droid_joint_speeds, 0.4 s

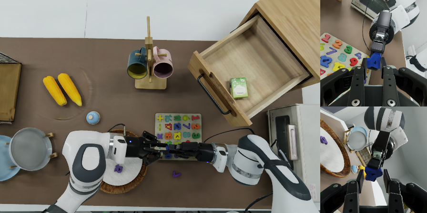R joints 7 8 3 -148 108 91 139, 417 -55 165, 11 99 12, 40 -16 90, 40. L joints -5 1 -26 -134 -86 123 93, 417 -33 167, -8 -91 -40, -84 -15 52, 26. Camera 481 -15 859, 15 0 -99, 1 -100 0

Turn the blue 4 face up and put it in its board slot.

[0.00, 0.00, 0.00, 0.00, 0.00, 0.01, 0.01, 1.00, 0.00, 0.00, 0.00, 0.00, 0.00, 0.00, 0.00, 0.95]
